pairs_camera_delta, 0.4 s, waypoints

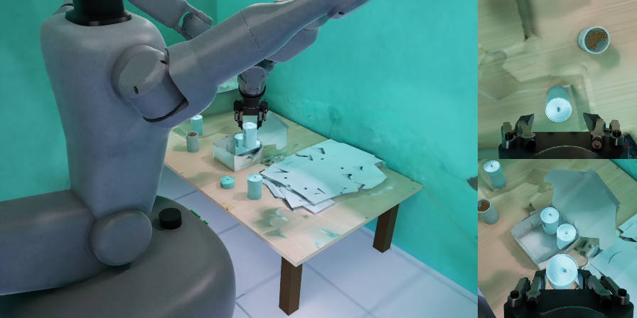R 31 -89 1311, -1 50 87, 100 -1 2, 41. L -148 -182 1605, -6 77 63, -90 23 -37, 69. Camera 755, -1 -86 -50

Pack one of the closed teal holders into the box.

R: position x=-34 y=-18 z=+59 rotation rx=+0.2 ry=+5.9 rz=+2.7 grip=-41 | L: position x=-1 y=+2 z=+1 rotation rx=-0.1 ry=-0.1 rz=+0.0 grip=-1
